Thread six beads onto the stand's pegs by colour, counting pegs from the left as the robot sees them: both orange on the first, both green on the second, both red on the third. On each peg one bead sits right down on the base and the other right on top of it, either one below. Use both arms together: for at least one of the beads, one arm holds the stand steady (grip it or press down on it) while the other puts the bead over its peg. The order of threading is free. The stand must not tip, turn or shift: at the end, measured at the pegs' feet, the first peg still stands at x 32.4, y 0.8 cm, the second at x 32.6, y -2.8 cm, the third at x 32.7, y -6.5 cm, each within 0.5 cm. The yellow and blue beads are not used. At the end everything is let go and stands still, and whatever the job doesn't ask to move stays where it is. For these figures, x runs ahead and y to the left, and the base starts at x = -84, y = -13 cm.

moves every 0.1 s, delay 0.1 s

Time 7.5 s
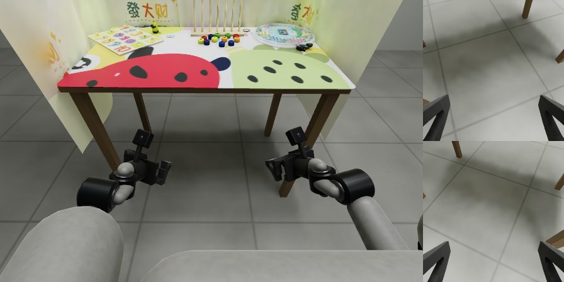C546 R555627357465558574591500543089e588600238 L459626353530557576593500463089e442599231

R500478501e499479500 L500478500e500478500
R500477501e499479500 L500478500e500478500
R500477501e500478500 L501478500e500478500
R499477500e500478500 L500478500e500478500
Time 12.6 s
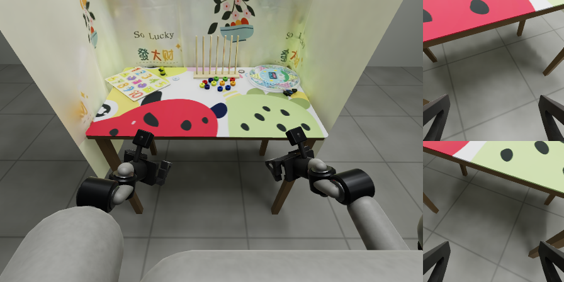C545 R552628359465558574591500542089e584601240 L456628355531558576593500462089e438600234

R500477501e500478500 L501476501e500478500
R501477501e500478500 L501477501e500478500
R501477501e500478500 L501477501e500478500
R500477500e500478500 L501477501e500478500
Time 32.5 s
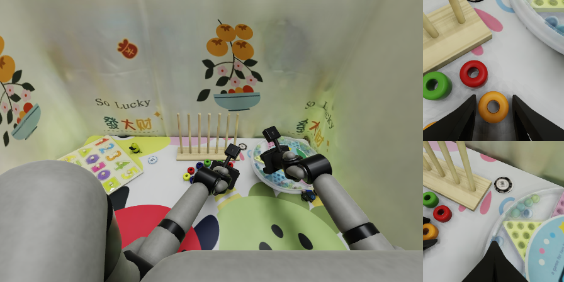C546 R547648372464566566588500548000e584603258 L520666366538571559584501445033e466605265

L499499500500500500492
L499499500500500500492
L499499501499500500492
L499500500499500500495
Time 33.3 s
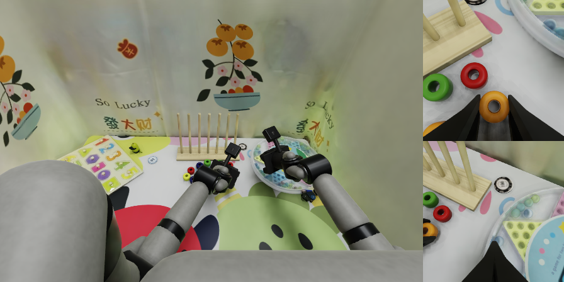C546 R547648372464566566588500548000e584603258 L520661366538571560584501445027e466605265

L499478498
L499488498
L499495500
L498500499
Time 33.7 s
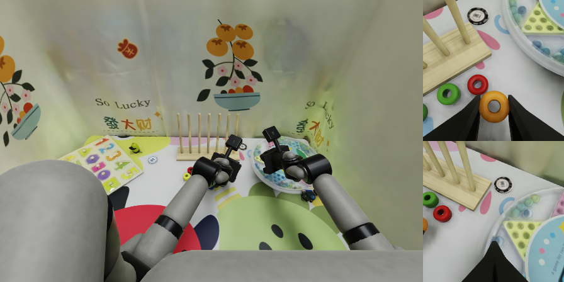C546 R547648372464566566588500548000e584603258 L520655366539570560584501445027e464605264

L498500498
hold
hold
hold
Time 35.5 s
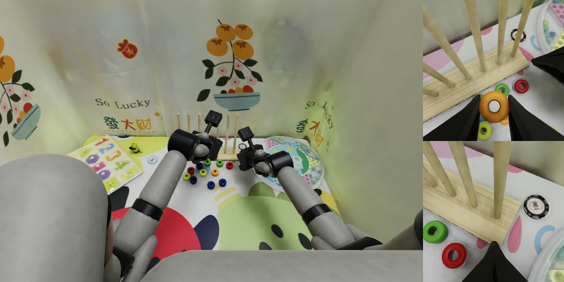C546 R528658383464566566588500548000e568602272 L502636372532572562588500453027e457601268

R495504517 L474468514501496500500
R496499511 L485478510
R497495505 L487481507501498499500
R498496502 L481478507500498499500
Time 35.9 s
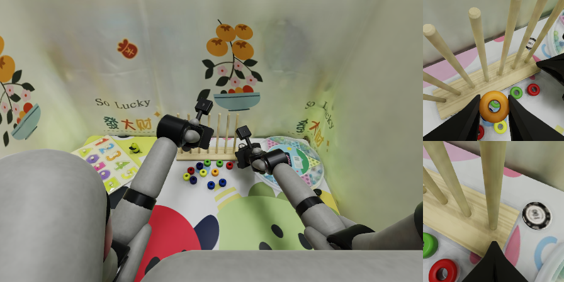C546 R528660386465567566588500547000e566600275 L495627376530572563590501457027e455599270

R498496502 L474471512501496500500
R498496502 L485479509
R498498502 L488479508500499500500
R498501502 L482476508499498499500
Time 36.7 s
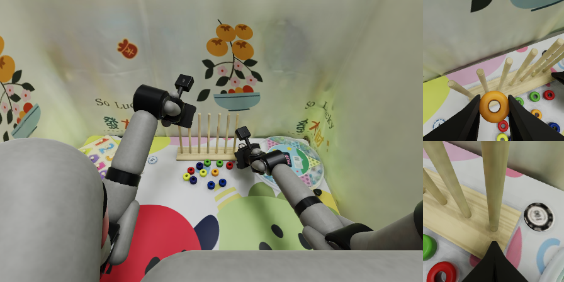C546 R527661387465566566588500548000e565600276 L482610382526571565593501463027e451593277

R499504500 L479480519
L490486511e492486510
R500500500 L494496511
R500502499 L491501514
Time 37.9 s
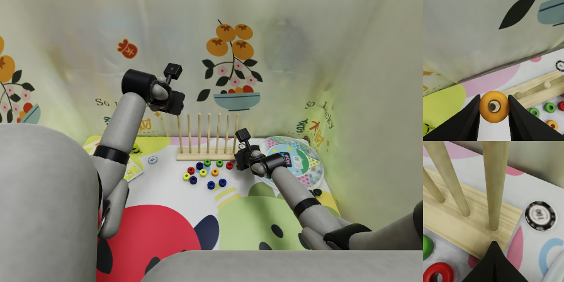C546 R527663387464565567588499548000e564600276 L472608392524571566594501465027e447586283

R501507494 L498504500
R501507494 L499502500
R501507494
R501507494
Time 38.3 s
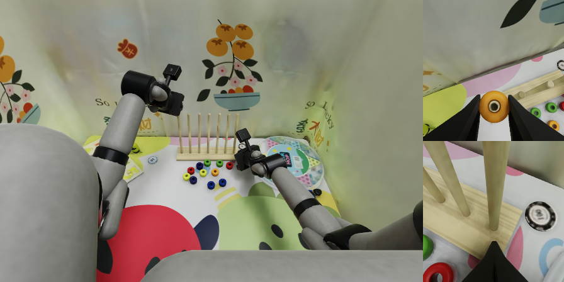C546 R527663387464564568588499548000e564600276 L472608392524571566594501465027e447586283

R501506495
R501505495 L499502501
R501505496
R502505496
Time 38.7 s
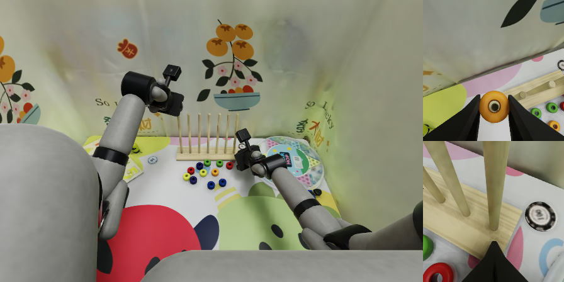C546 R527663387464564568588499548000e564600276 L472609393524571566594501465027e447586282

R501505495
R501505495
R501505496
R501505496
R501505496
R501505495
R501505495 L502501499
R501505496 L503504499
R501505496 L503504498
R501505496 L502502499
R501505496
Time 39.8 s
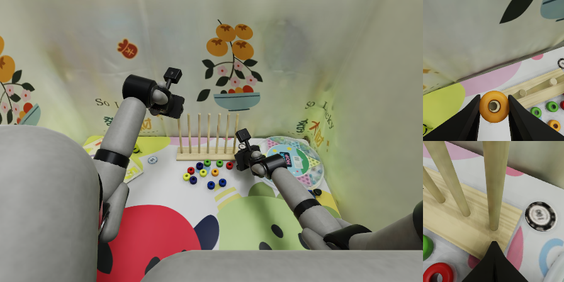C546 R527663387464564568588499548000e564600276 L472611392524572566594501465027e447587282

R501505495 L502497501
R501505495 L501497500
R501505496 L501497500
R501505496 L501498500
R501505496 L501498500
R501505495 L501498500
R501505495 L501498500
R501505496 L501498500
R501505496 L501498500
R501505495
R501505495
R501505496
R501505496
R501503497 L498500500
R500500499 L497501501
R500498501 L496501501
L496501500
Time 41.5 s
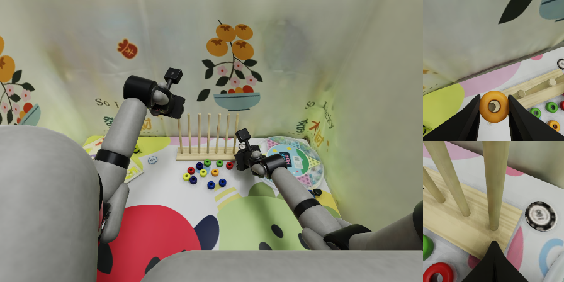C546 R527663387464565567588499548000e564600276 L473611392524571566594501465027e448587282

L497500500
L497499500
L498499501
L498499501
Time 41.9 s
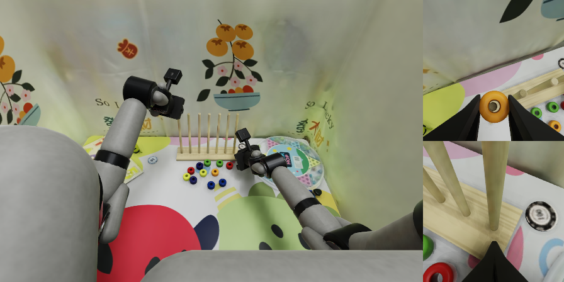C546 R527663387464565567588500548000e564600276 L472612392524571566594501465027e447587282

L498499501
L498498501
L498498501
L498498500
L498498500
L499498500
hold
L500498500
L501498500
L502498500
L502501500
L501504500
L501506500
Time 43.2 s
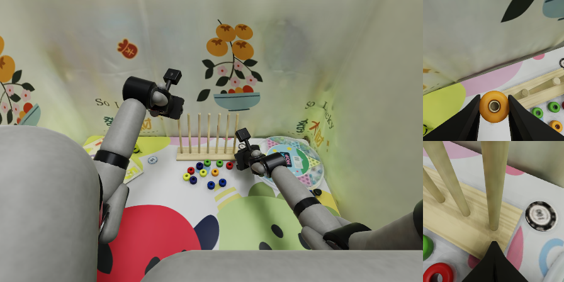C546 R527663387464565567588500548000e564600276 L472612393524571567594501465027e447587282

L501506499
L501504498
L501503498
L501502498
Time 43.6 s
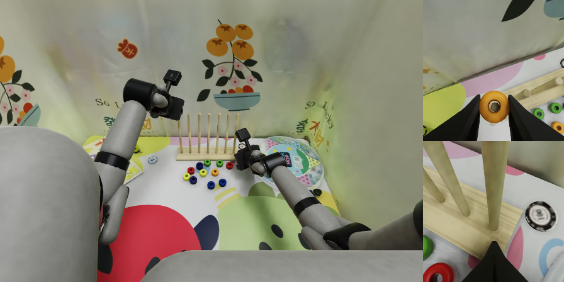C546 R527663387464565567588500548000e564600276 L472613392524571566594501465027e447588281

hold
hold
L501506499500499500509
L501510499
L501514499502498498500
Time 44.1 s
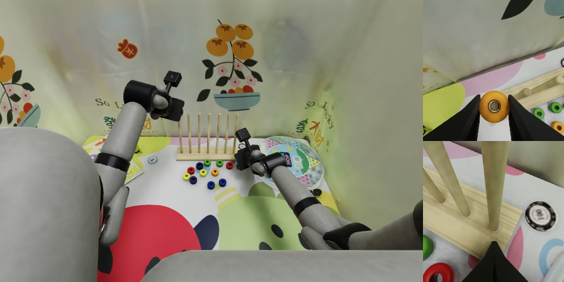C546 R527663387464565567588500548000e564600276 L472615392524571567594501465027e448589280

L500516500504496498500
L500517499506495498500
L501516499507494497500
L500516498508494497500
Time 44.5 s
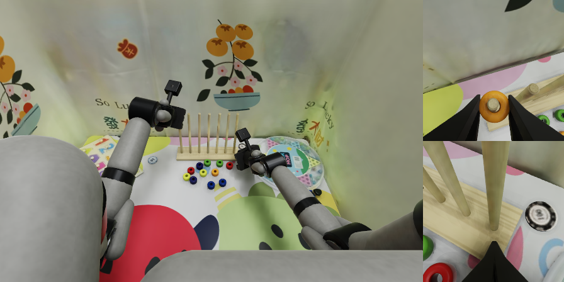C546 R527663387464565567588500548000e564600276 L472622392521564573596501471027e451594275

L501514499508494497500
L501515498508494497500
L501515499508494497500
L501519498506495497500
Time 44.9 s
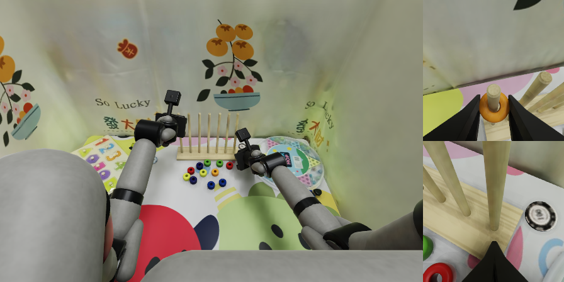C546 R527663387464565567588500548000e564600276 L472626393516553583598502479027e455600269

L500522498504496497500
L500524498502497498500
L501525498
L500525499
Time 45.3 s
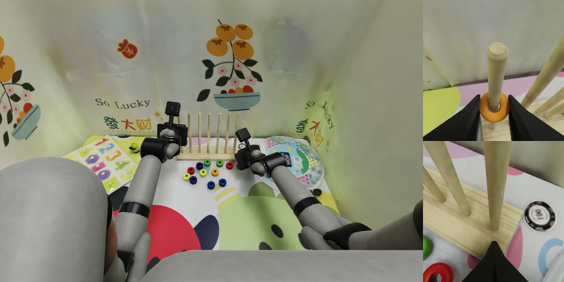C546 R528663387464565567588500548000e564600276 L471636393514549586599501484027e459603267

L499524500
L499524499
L499524499
L500523500
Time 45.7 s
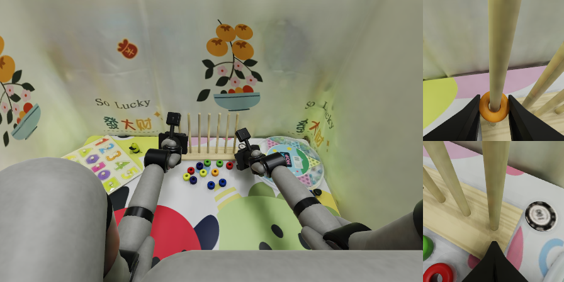C546 R527663387464565567588500548000e564600276 L471646392513549586599501484027e461603267

L501522500
L501511501
L501507503
L500507504
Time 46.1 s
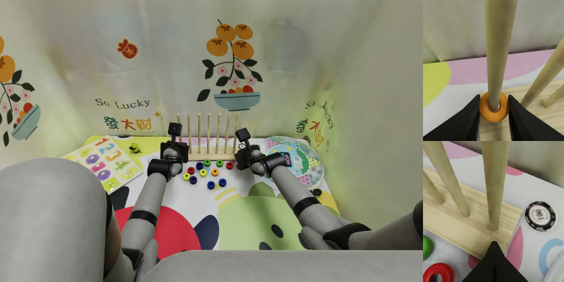C546 R527663387464565567588500548000e564600276 L471654392513549586599501484027e462603268

L500509503
L500504503
L500501504
L500501504
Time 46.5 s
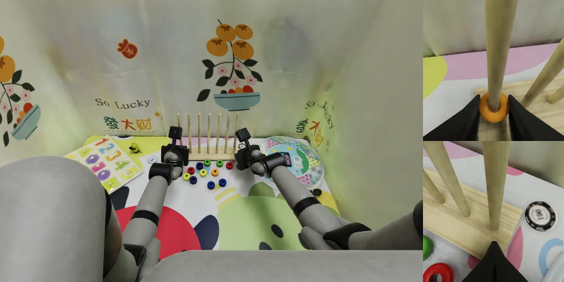C546 R527663387464565567588500548000e564600276 L471659392513550586599501484027e463603269

L500503503
L500503503
L500499503
L500498503
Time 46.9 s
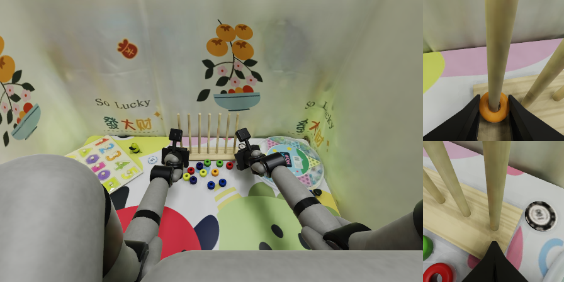C546 R527663387464565567588500548000e564600276 L471662391513550586599501484027e464602270

L500499504
L500499503
L500497503
L500497502
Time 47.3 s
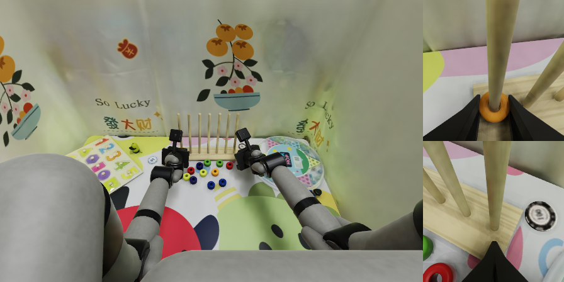C546 R527663387464565567588500548000e564600276 L471662392513549586599501484027e464602271

L500497502
L500497502
L500497502
L500497502
L500497502
L500498501
L500498501
L500498501
L500497501
L500497501
R499495502 L500498501500500500514
R498491505 L500498500500500500509
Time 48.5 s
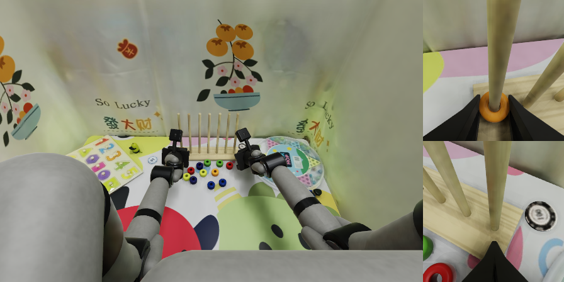C546 R528663387464565566588500548000e564600276 L471662392513549586599501484032e464603270

R498492505 L498492490
R498493504 L497486479
R498494503 L510491475496503501500
R499494503 L525502474492505502500
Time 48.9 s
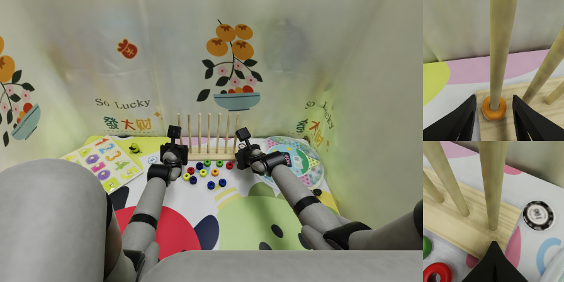C546 R528663387465566566588500548000e564599277 L471656388515549586598502482037e462604266

R499494503 L527500481493504501500
R498494503 L528496489495504501500
R498494503 L531498491494505501500
R499494503 L535499492493506502500
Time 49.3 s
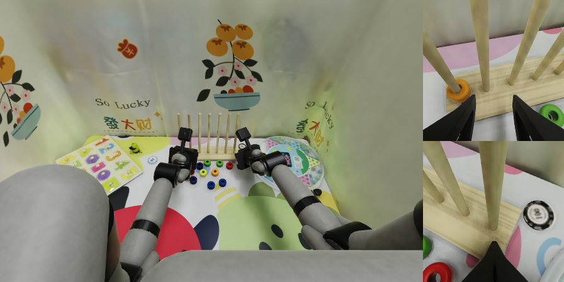C546 R528663387465566566588500548000e564599277 L485657382521558579597500474037e462605263

R499494503 L533494495494505502500
R499494503 L535491497494505502500
R499495503 L534492496494505502500
R499495503 L530494497495505503500
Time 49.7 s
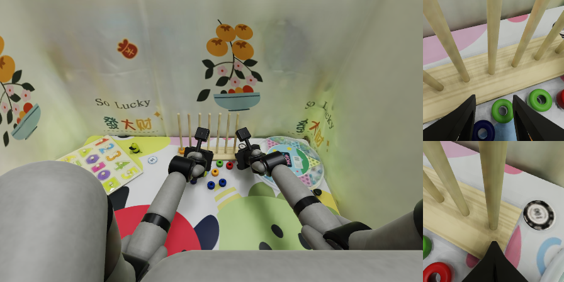C546 R528663387465566566588500548000e564599277 L499656379526566571594499467037e464604266

R498495503 L524497497496504503500
R498494503 L521498497497503502500
R498494503 L517500496497503502500
R498495503 L513500497497502502500
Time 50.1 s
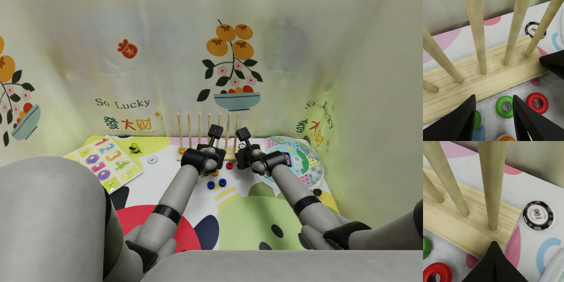C546 R528663387465566566588500548000e564599277 L507655379528569567592500462037e467603269

R499495503 L507502499
R498494503 L504505499
R498495503 L502508497
R498495502 L503507498
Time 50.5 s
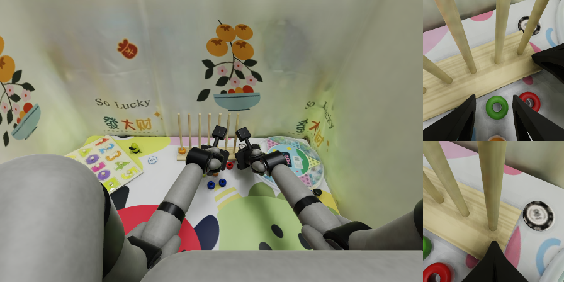C546 R528663387465566566588500548000e564599277 L509657379527571565592500461037e469603270

R498494503 L503507498500501501500
R498495503 L503507498
R498495502 L503503499
R498495502 L503499500
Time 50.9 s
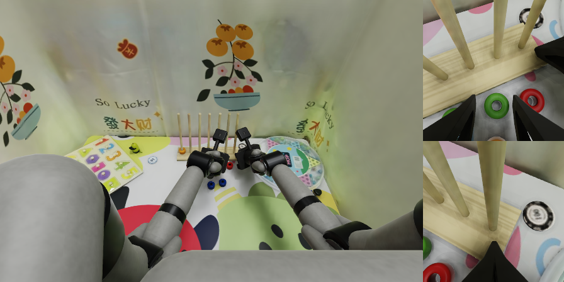C546 R528663387465566566588500548000e564599277 L509660378527571565592501461037e469603270

R499496502 L502497500
R499496502 L502498500
R498496502 L502498500
R498495502 L502498500
R498495502 L502499499
R499496502 L502499499
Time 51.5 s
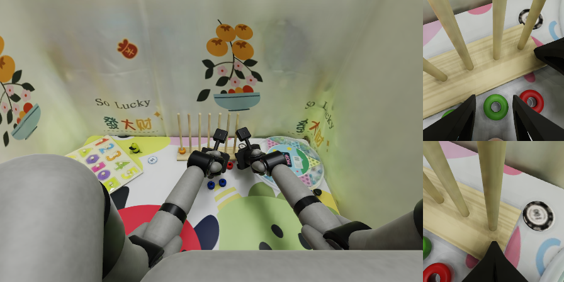C546 R528663387465566566588500548000e564599277 L510660378527571565592501461037e469603271

R499496502
R498496502
R498495502
R498495502
R499496502
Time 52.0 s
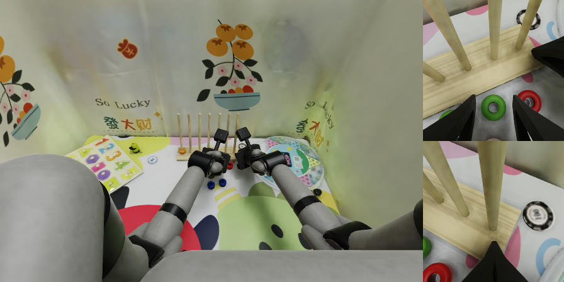C546 R528663387465566566588500548000e564599277 L510659378527571565592501461037e469603271

R499496502
R498496502
R498496502 L499502500
R498495502 L498505500
R498495503 L498506500
R499496502 L498503501
R498495502
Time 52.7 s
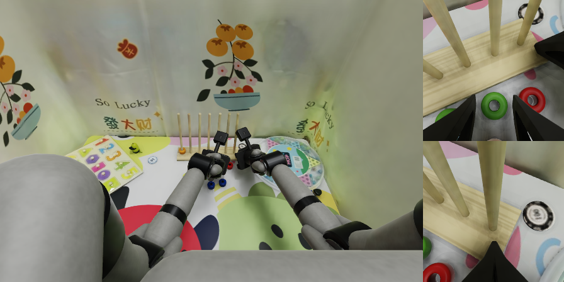C546 R528663387465566566588500548000e564599277 L510662378527571565592501461037e469603271

R498495502 L499498501
R498496502 L500497501
R498496502 L500497501
R498495502 L499498501
R498495503 L499498501
R498496502 L499498501
R498495502 L499498501
R498495503 L499498501
R498495502 L499498501
R497495502 L500497501
R498496502 L500497501
R498496502
R498495502
R498495502 L500503501
R498496502 L500508501
R498496502 L499507501
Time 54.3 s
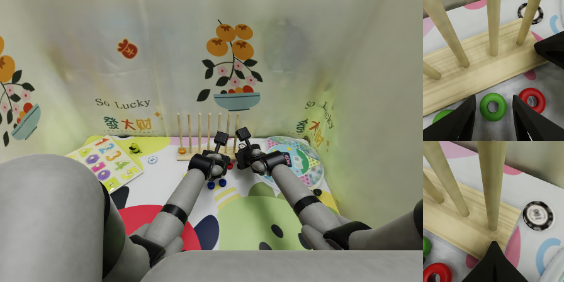C546 R528663387465566566588500548000e564599277 L510664378527571565592501461037e470603271

R498495502 L498504501
R498495503 L500500502
R498496502 L499500502
R498495502 L499498502500500500495
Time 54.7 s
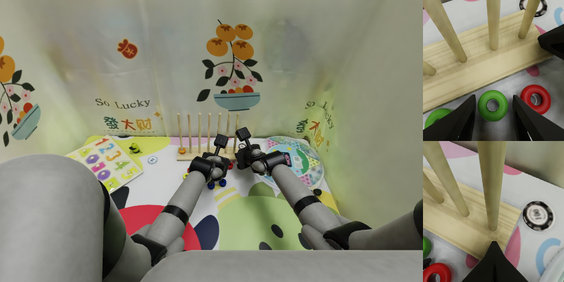C546 R528663387465566566588500548000e564599277 L510666378527571565592501461037e470603271

R498495502 L498498502500500500495
R498496502 L499498502500500500492
R498496502 L499498502500500500492
R498495502 L499498502500500500492
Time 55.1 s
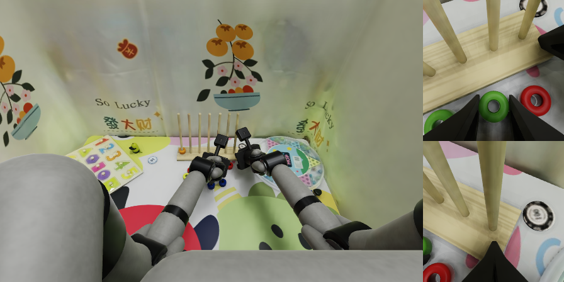C546 R528663387465566566588500548000e564599277 L510666378527571565592501461027e471602271

R498495502 L498498501500500500492
R498496502 L498498501500500500495
R498496502 L498498501500500500495
R498495502 L499488501500500500506
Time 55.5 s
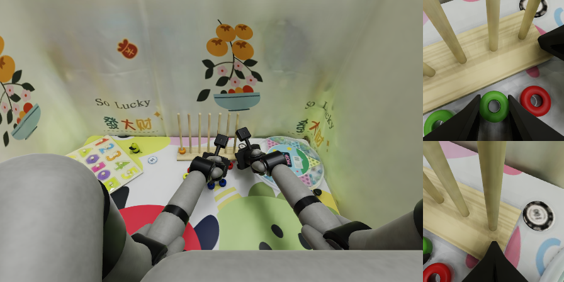C546 R528663387465566566588500548000e564599277 L510666378527571565592501461027e470602271

R498495502 L499478501
R498496502 L500473501
R498496502 L500477498
R498495502 L500487497
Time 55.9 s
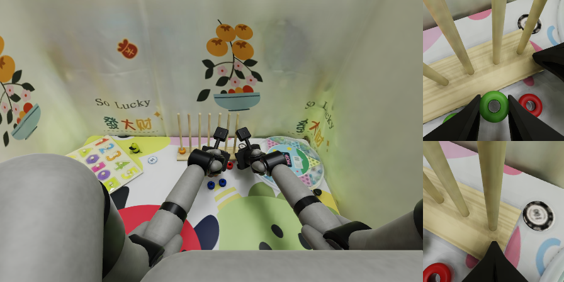C546 R528663387465566566588500548000e564599277 L510656379527571565592501461027e469602271

R498495502 L501496498
R498496502 L501502497
R499496502 L501502497
R498495502 L501502497
R498496502 L501501497
R498496502 L501501497
R498495502 L500501498
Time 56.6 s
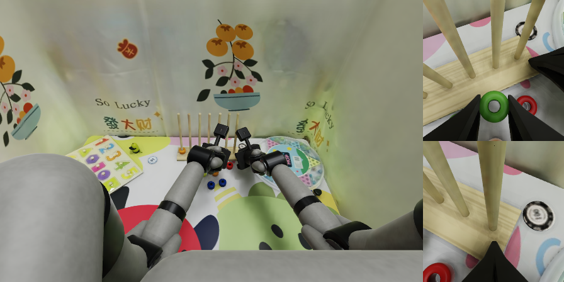C546 R528663387465566566588500548000e564599277 L510654379527570566592501461027e468603271

R498495502
R498496502
R498496502
R498495502
R498495502
R498496502
R498496502
R498496502
R498495502 L496489501
R498495502 L492480502
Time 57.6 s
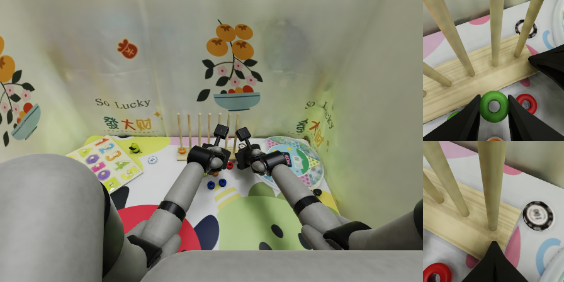C546 R528663387465566566588500548000e564599277 L509655378527572564592501460027e468602271

R498496502 L488468506501499499500
R498496502 L485462508
R498495502 L483466508501498500500
R498495502 L484466507
